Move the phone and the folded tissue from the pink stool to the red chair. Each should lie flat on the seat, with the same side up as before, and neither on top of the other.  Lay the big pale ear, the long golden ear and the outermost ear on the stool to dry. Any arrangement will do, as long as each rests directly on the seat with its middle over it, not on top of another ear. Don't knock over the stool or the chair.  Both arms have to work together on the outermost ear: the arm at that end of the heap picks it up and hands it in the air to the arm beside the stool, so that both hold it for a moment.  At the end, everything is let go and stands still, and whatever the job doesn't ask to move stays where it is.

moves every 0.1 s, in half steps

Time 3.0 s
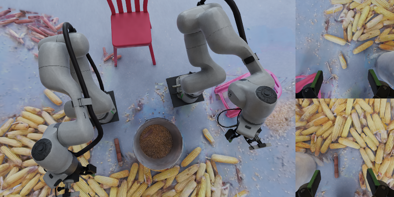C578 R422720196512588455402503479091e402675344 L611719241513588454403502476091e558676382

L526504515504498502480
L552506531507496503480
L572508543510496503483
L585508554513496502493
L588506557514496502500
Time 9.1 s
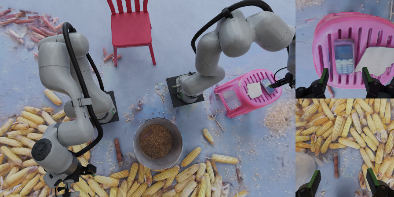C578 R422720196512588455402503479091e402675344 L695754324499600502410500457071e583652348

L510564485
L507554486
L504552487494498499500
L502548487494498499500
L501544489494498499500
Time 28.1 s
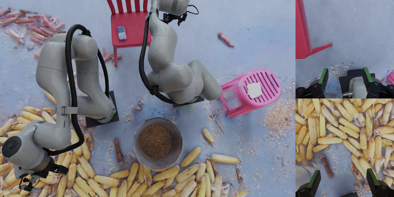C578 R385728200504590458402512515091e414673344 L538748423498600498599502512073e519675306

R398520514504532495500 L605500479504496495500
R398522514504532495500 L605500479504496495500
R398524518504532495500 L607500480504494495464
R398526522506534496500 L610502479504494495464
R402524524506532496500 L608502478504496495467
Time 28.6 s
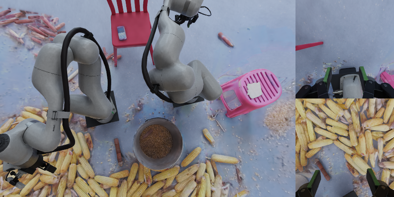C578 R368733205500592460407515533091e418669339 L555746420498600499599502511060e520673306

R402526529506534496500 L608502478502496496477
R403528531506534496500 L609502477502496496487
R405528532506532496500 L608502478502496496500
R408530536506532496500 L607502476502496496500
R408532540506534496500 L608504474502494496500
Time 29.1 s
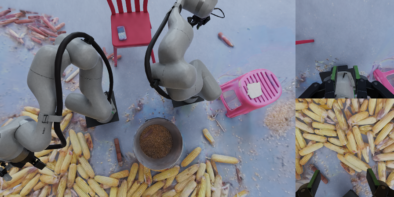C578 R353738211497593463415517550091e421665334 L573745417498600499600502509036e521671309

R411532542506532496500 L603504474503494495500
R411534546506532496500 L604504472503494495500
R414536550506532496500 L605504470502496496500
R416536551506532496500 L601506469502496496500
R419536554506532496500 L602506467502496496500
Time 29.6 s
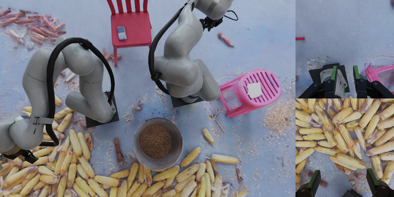C578 R337746221494594467428518567091e421660328 L592744412498600500600502508036e524668314

R420538557506532496500 L602506467502494496500
R424538557506532496500 L600506466500494496500
R425538560506532496500 L600508463500494496500
R428540563508532497500 L599508461500494496500
R430540564508530497500 L595508459499494497500
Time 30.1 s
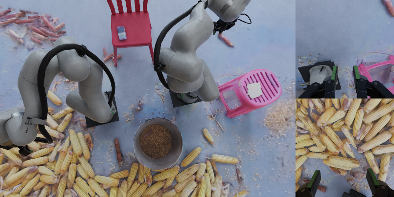C578 R327752231492595471441519578091e420657322 L608743407499600500600501507036e527665319

R432542567508530497500 L593508454501494498500
R433542570509530495500 L593510449501494498500
R435542571506530496500 L589510449502494496500
R437542572506532496500 L587510444500494496500
R439544573506532496500 L584510440500494496500
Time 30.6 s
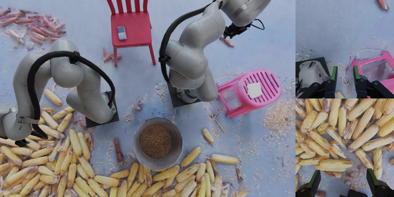C578 R316761245491597476457518589091e417654316 L625743398498600500600502506036e533661324

R443544573509532495500 L580510439500494496500
R445544573509532495500 L579510436500494496500
R447546574507532495500 L577510432499494497500
R449544573506532496500 L575512432499494497500
R453546575504532495500 L572512428499494497500
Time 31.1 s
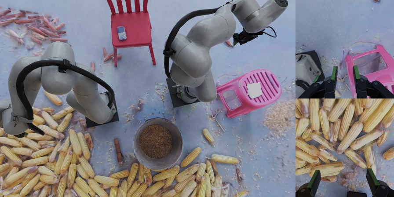C578 R308769259491598481475516595091e412652309 L639742386498600500600502505036e537658327

R455546576507534495500 L570512427500494496500
R458546575507532495500 L566512427500492496500
R458548578507532495500 L562512425500492496500
R460548579507532495500 L561512423499492497500
R461548577506530496500 L559512422499494497500
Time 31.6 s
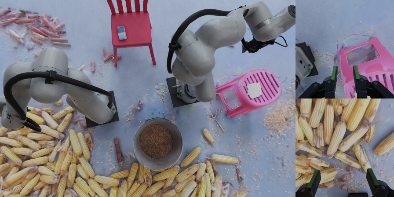C578 R303777272492599486493514599091e406651302 L650742374499600501600501504036e541656328

R463548578506528496500 L558512419499494497500
R465550578508528497500 L557512418499494497500
R467548579509526495500 L555510422499492497500
R468548582511526496500 L553510421499492497500
R468550586513526495500 L554508419499492497500
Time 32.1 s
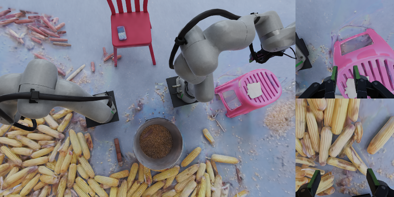C578 R299787287493599487514514598091e395651287 L661743357499600501600501502036e546654330

R469550589515524496500 L551508420499492497500
R475552594514524493500 L550508418499492497500
R479554594512524493500 L550508418499492497500
R484554590509524491500 L548508419499492497500
R485554586506526492500 L548508419498492499500
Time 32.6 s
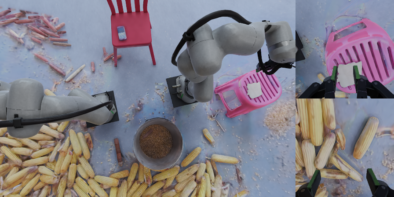C578 R296796304494600496531506595091e382657271 L669743341499600501600501501036e552652330

R485552582504526491500 L548508419498492499500
R487550574503524493500 L547508425498492499500
R487538551501516494500 L537510447499492497500
R486534542500514496500 L532510456499490497500
R486528533498512495500 L529508463498490499500
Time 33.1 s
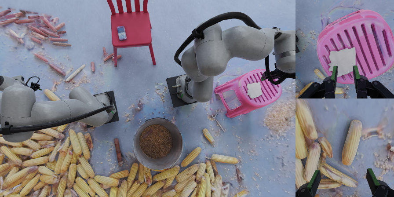C578 R295803317497600501544501590091e371664267 L675743329499600501600501500036e558651329

R488526530497512496500 L526508464498490499500
R489522528497512496500 L525508466498492499500
R490520522497510496500 L523508471499492497500
R490516517495508497500 L520508476499490497500
R490514513495508497500 L518508480497490496500
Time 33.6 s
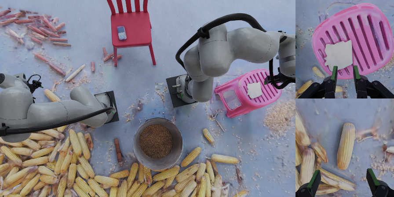C578 R294807323499600502549499587091e366668266 L678743323499600501600501500036e561650329

R489514510495508497500 L516508481496490498500
R490512511496508498500 L515510483496490498500
R489512508496508500500 L515510483498490499500
R491510505496506500500 L512510488499490497500
R492508498496506500500 L512508493499490497500
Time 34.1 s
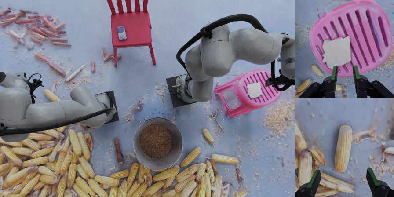C578 R294809325500600503551498586091e364669266 L679743320499600501600501500036e563649328

R491504496496504500500 L510508498499490497500
R492502494494504499500 L507508499497492496500
R492502494494504499500 L507508499497492496500
R492502494494504499500 L507508499496492498500
R493502497 L504510502498492499500
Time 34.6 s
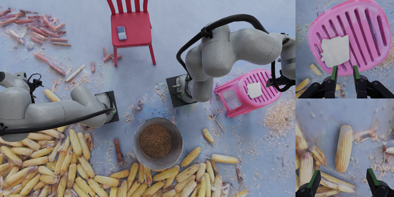C578 R293809325500600501551499586091e363670266 L680743319500600500600500502036e563649328

R495502497 L501508503500494500500
L500506504
L499504502
hold
hold
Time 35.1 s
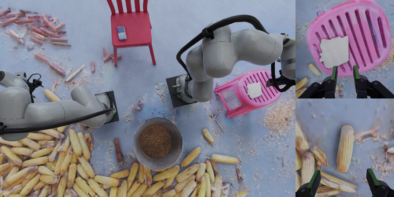C578 R293809325500600500552500585091e363670267 L681744320500600500600500504036e564649327

hold
hold
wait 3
R499528506497506496485
R497556512495512493485
R496572518494514490488
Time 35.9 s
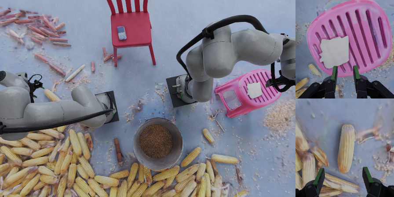C578 R293811324501600498554501584078e361671267 L681744320499600500600501504036e564649327

R493588523494516488500 L500522500
R490596526494516488500 L504548497498498499500
R487590523496516489500 L505560498
R487592518497512492500 L505574498
R489590515499508493500 L507576499
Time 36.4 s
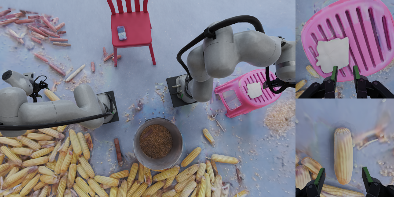C578 R293829328507599493563501578076e349684271 L681752319501600500600499505036e566649327

R489584510498506495500 L509572500
R489560508 L507552499
R489550508 L506544501
R490540506 L506536501
R491536505 L505534503500498500500
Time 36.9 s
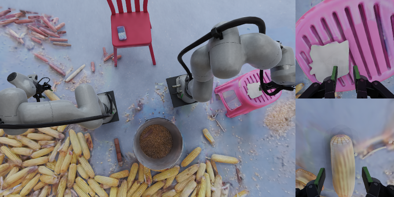C578 R292840328510599492565500576076e344693273 L681761319500600500600500505036e571648326

R493532505 L504532502
R494528508 L504528502
R493526510 L504524502
R493524510 L505522503
R492522512505498504500 L505522503
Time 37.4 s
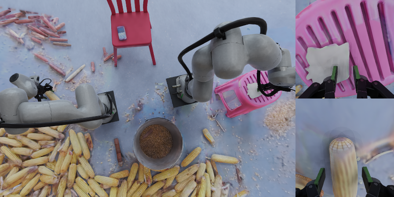C578 R292845327511599490566500575076e342697273 L681766319501600500600499505036e573648326

R492522512505496504500 L504522502
R494516513505496504500 L503518504
R493512514505496504500 L503514504
R493506514505496504500 L503508504
R493502514505496504500 L504506502
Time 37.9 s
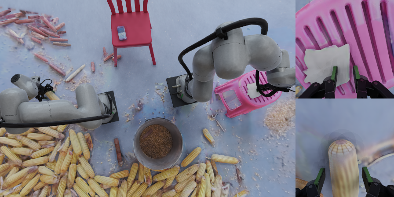C578 R292847327511599490566500575076e341699274 L681768319501600500600499505036e574648326

R493502514505496504500 L504504502
R494500513505496504500 L504504502
R495502511505496504500 L504504502
R498502508 L504504502
R501500503 L504504500
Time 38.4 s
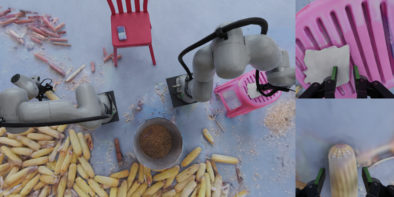C578 R291848329509599492565500576076e341699274 L681768319501600500600499506036e574648326

L503504499
L503504499
L503504499
R503498499 L503504499
R503498499 L503504499
R503498499 L503504499
R503498499 L503504499
L503504499
L503504499
L503502499
hold
R501498498500500500460 L503502499501500503464
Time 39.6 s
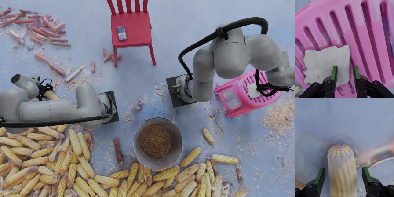C578 R291848329509599493565500576074e341699274 L682768319501600500600499506035e575648326

R501498498500500500460 L503502499501500503464
R501498498500500500460 L503504499502500501467
R501498498500500500460 L503506499500500500477
R501498498500500500460 L498506499502500501487
R501498498500500500460 L496506500501500503492
